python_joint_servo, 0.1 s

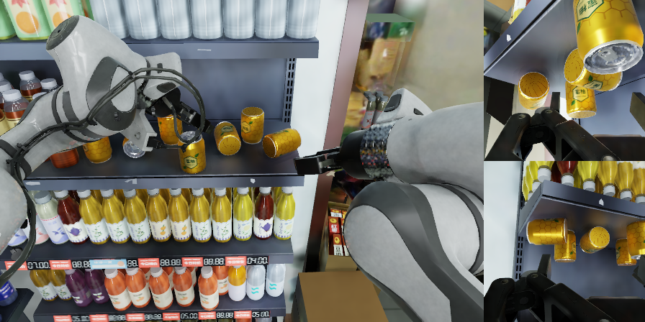R joints 24 -50 2 -137 14 142 -16, 396 -45 142, 67 47 -57, -57 82 0, 88. L joints -15 -32 13 -119 -17 126 39, 516 225 128, 60 -37 -71, 57 82 5, 75. Camera -108 2 474, 81 16 -57, 19 -98 0
right.servo_j([0.424, -0.878, 0.040, -2.399, 0.241, 2.471, -0.271])
right.gripper.move(0.088)
left.servo_j([-0.265, -0.566, 0.235, -2.074, -0.303, 2.190, 0.682])
left.gripper.move(0.075)

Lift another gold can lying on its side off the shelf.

right.servo_j([0.422, -0.891, 0.044, -2.412, 0.241, 2.476, -0.270])
left.servo_j([-0.106, -0.562, 0.013, -2.131, -0.102, 2.321, 0.356])
left.gripper.move(0.089)
